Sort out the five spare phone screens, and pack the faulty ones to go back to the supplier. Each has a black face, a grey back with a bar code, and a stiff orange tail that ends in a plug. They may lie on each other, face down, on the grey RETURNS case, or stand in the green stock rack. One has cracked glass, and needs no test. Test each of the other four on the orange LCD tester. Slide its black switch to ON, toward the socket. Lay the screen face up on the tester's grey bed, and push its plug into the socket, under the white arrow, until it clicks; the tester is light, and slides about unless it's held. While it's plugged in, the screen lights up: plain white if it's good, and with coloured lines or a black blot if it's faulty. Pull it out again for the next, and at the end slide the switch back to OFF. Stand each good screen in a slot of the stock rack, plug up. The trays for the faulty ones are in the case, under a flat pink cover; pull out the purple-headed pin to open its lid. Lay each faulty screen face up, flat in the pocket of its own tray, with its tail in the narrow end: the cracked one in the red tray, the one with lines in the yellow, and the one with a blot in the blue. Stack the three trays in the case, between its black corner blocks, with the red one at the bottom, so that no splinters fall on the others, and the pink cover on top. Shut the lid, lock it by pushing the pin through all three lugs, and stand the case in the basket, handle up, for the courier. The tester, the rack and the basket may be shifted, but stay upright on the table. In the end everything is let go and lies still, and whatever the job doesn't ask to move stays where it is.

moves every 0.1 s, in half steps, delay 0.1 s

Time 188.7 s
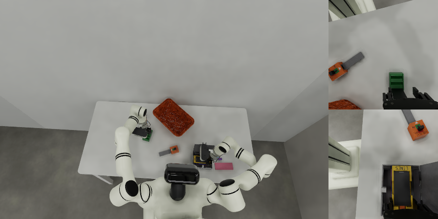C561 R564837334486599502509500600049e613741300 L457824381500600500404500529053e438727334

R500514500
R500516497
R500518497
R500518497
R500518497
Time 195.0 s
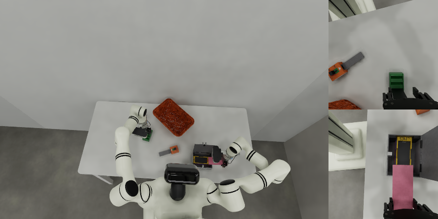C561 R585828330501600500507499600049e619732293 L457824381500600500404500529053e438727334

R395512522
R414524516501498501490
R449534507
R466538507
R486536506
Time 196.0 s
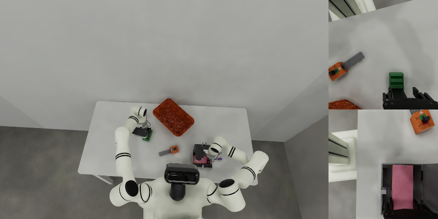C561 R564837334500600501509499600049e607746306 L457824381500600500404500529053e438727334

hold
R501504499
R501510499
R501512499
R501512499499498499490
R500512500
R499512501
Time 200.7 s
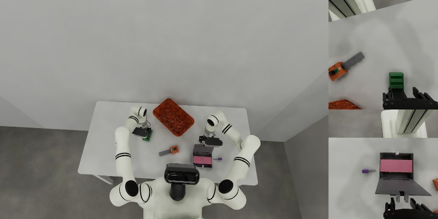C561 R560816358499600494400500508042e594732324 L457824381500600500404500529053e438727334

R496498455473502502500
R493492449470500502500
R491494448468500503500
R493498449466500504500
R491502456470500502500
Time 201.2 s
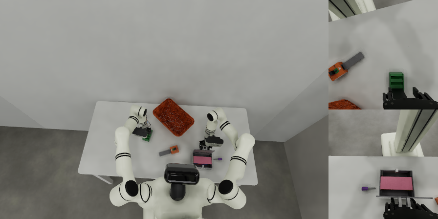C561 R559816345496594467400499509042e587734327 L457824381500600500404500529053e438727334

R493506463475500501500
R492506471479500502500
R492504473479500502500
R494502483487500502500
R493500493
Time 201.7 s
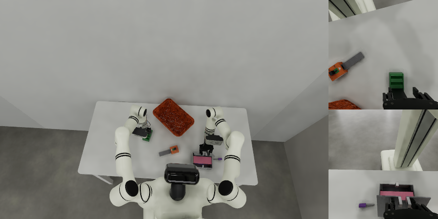C561 R558818339495587451400499509042e579736330 L457824381500600500404500529053e438727334

R497498497500500500481
R499498499500500500481
R500506489514500499488
R499512477528500499500
R503520467542500498500
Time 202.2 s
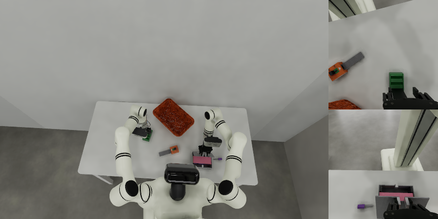C561 R557818337496590456400500509027e584737327 L457824381500600500404500529053e438727334

R506524462549500497500
R506530462549500497506
R506532464548498495500
R504536466530498498500
R500538467514498499500
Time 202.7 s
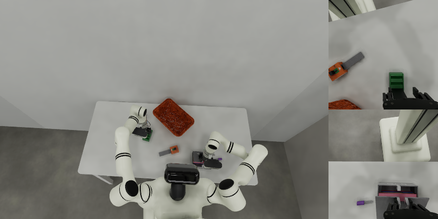C561 R557825329499600496400499509027e605740312 L457824381500600500404500529053e438727334

R501540476
R498538479
R497530486
R498524490
R497520494
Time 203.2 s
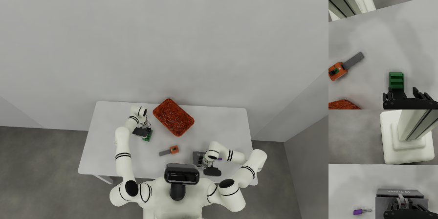C561 R557834324500600500400500508027e606746307 L457824381500600500404500529053e438727334

R497520494
R497512497e498516490
R499504499
hold
hold
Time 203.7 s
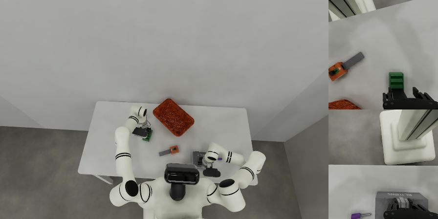C561 R557837324500600500400500509027e606749306 L457824381500600500404500529053e438727334

hold
R499498499500500500514 L524502486500510494467
R499498499500500500514 L544502473499520486467
R499500501500500500511 L576502453501534476478
L596504441503544470494
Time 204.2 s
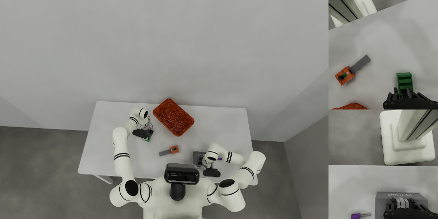C561 R557837324500600500400500509039e606749306 L464824377507600499409507540024e435727333

R499480504 L611504431506550464500
R497462506 L608504431509550464500
R510448510 L611504431513548463500
R522442509 L614506431514546461500
R540454513500522497491 L615508426516546463500
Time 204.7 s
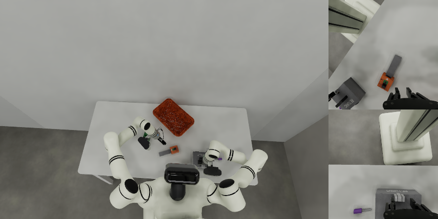C561 R557829324499600500400499509041e607745307 L493825360538593498442526577021e426733328

R551470515501542496491 L616506425518544463500e496548480
R560488518501564493494 L619504425523542461500e502552477
R563498520501580490500 L619504428525540461500
R562502522503584491500 L618504426528538461500
R562502522504582493500e506518476 L619504425528536461500
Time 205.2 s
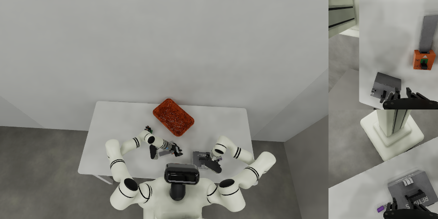C561 R569824329503600501418502558033e612741303 L523826343565576496487517598021e426747322

R564502522505584491500e505520477 L604506433524526468500
R561504516505584491500 L590506442517518472500
R556508516507578493500 L561508461509512484500
R554514515507574493500 L542510476500502494500
R543546510504550496500 L521506489
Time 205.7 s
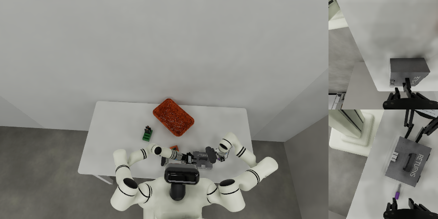C561 R584824336511599502481500598033e613744299 L544828330579561493508500600021e433761314

R534576507501528499500 L508502494
R523586502500514500500
R516582504
R506562503e481536491 Le499492510
R503542503e483528498 Le499492510
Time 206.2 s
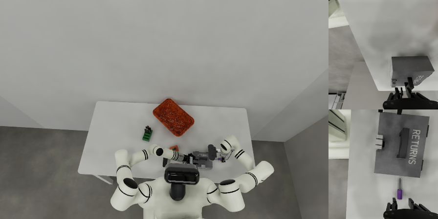C561 R591841338513599502500498600033e610752295 L546828329580560493509500600021e435762314

R497520503 L499498504
R499506501
hold
hold
hold
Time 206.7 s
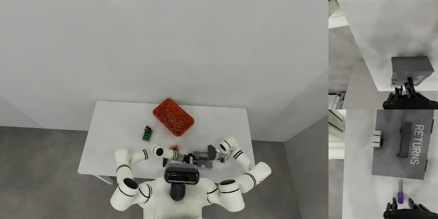C561 R591845339513599501501499600033e609755294 L546828329579560493508500600021e435761314

hold
R501508499
R500516497
R500518497
R500520497
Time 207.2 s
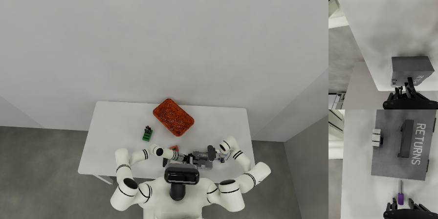C561 R591847339513599501500498600033e608755294 L546828329579560493508500600021e435761315

R503518500499498499500
R503516500
R500508503
hold
R499502501501500501475
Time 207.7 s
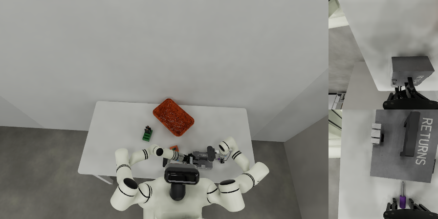C561 R592850339514599501499499600033e607757295 L546828329579560493509500600021e435761315

R499502501501500501475
R501502499500500500484
R501500499500500500494
R501500499500500500495
R501500499500500500495
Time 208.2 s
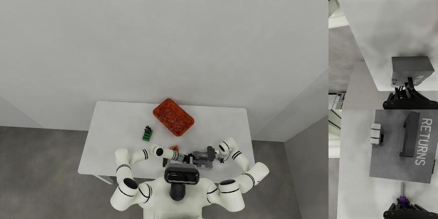C561 R592850339513599501499499600014e607757294 L546828329579560493509500600021e435761315

hold
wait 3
R500484503 L497506500
R502466507 L497512500
R499426504 L499528499
R494396497 L500538497
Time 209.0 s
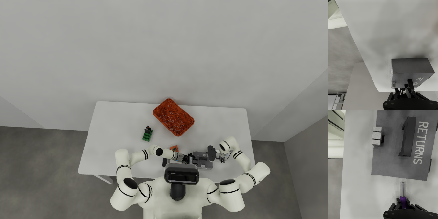C561 R592845339513599501499499600014e609755295 L545830329579561494509499600021e435762314

R484390485500502503490 L503534497
R475396474502504504490 L506524497
R451438444500508511490 L506510497
R432478420501512520490 L503504497
R441528426499510516490e495546444
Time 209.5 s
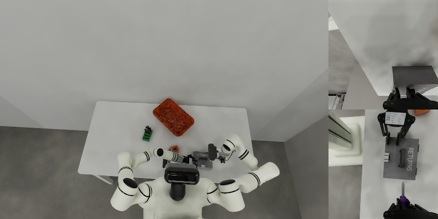C561 R583824330506600502505498600014e614748293 L545836329579560493509499600021e438765311

R460558449497506509490e483556451 Le499492510
R472560471497504506490 Le498490511
R480548489 L499500504
R486536501
R485526505
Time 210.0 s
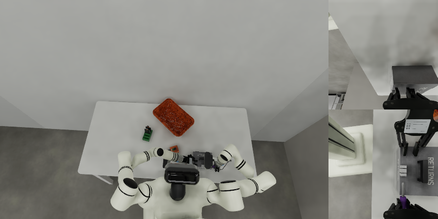C561 R575835321500600500509500600014e611756284 L546836329579560493509499600021e438764312

R489514506
R493504504
R497500503
hold
hold
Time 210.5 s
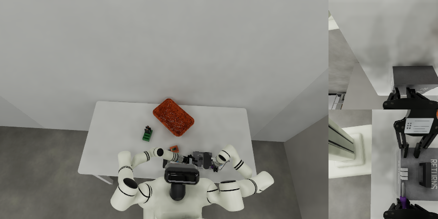C561 R574838322500600500509500600014e610758284 L546836329579560493509500600021e438764312

hold
L500502500
hold
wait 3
L500504500
L500506500
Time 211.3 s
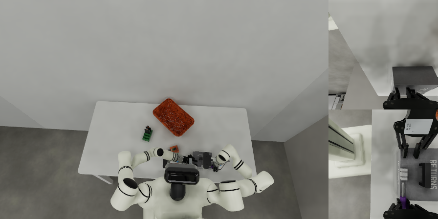C561 R574838322500600500509500600014e610758284 L546836329579560493509500600021e438764312

L500508500
L499510499
L497514500
L494514500e493496504
L492514500e492494506
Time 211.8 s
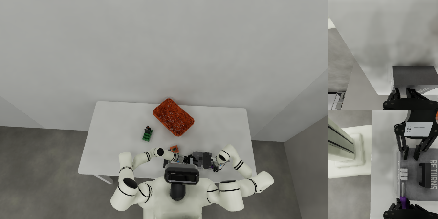C561 R574838322500600500509500600014e610758284 L547837329581559493508500600020e439765311

L489514500
L489514500
L489514500
L489514500
R497500503 L489512500
R495500506501498499490 L489512500
R492500503 L489512500
